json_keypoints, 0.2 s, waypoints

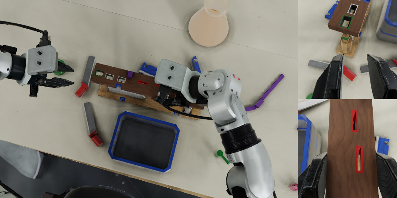R 336 -17 113, 2 71 -71, 100 -4 -1, 44. L 313 179 142, 18 -74 -65, -97 -25 2, 24. Camera 102 -44 918, 25 6 -97, 22 -98 0
{"right": {"points": [333.4, -102.0, 198.1, 304.3, -15.9, 113.6, 367.9, -18.3, 113.1]}, "left": {"points": [291.1, 267.8, 219.7, 291.9, 173.3, 142.6, 334.1, 184.5, 141.8]}}

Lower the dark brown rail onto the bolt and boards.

{"right": {"points": [335.3, -102.8, 192.9, 327.0, -18.8, 107.0, 346.9, -19.4, 106.9]}, "left": {"points": [291.2, 267.8, 219.6, 291.5, 173.1, 142.6, 334.5, 184.3, 141.7]}}
